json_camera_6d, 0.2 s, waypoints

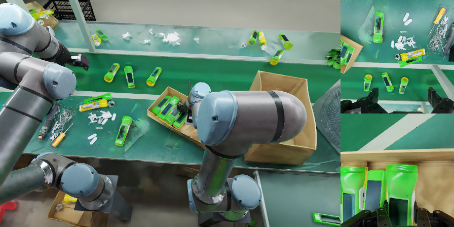R 81 12 1086, -18 36 91, 80 59 -8, 42. L -374 -180 747, 1 13 99, -100 -4 1, 88. Camera 936, 1 -57 -82
{"right": {"position": [0.081, 0.012, 1.086], "rotation": [0.572, -0.718, 0.397, 0.801, 0.593, -0.081], "gripper": 0.042}, "left": {"position": [-0.374, -0.180, 0.747], "rotation": [-0.037, 0.991, -0.128, -0.999, -0.036, 0.011], "gripper": 0.088}}

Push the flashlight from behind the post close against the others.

{"right": {"position": [0.079, 0.011, 1.091], "rotation": [0.573, -0.717, 0.396, 0.800, 0.594, -0.081], "gripper": 0.002}, "left": {"position": [-0.374, -0.180, 0.747], "rotation": [-0.037, 0.991, -0.128, -0.999, -0.036, 0.011], "gripper": 0.088}}
